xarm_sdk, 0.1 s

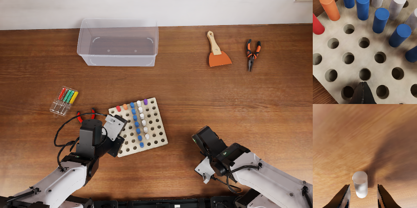R 191 -200 23, 33 -26 -91, 62 79 0, 29. L 260 153 29, 54 -36 -76, -55 -84 1, 0. Camera 68 29 794, 37 -2 -93, -3 -100 1
right.set_servo_cartesian([190.8, -199.9, 23.1, 179.9, 24.8, 141.7])
right.set_gripper_position(257)
left.set_servo_cartesian([260.2, 152.9, 28.9, 179.1, -40.3, -32.5])
left.set_gripper_position(0)

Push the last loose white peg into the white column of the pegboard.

right.set_servo_cartesian([186.2, -200.6, 12.3, 182.4, 23.3, 142.8])
right.set_gripper_position(266)
left.set_servo_cartesian([252.6, 157.0, 19.4, 178.9, -38.1, -32.0])
